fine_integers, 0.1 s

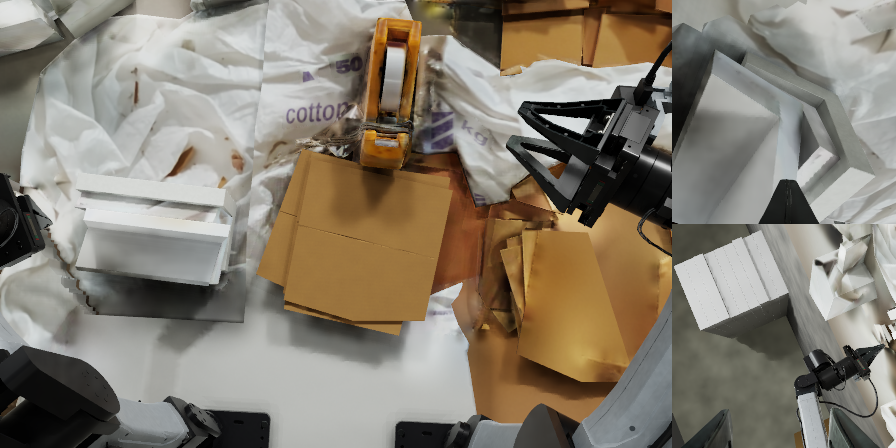R 341 -160 433, 45 87 -19, -39 0 -92, 43. L 272 395 159, 15 -16 -98, 89 45 6, 0. Camera 148 2 983, 17 1 -98, 5 -100 0
34067,-16044,43300,-16138,7113,-936,4253,27178,39476,15940,15425,24886,-849,0

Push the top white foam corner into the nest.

34066,-16039,43312,-16140,7103,-944,4352,25272,38525,20857,16805,23492,273,0
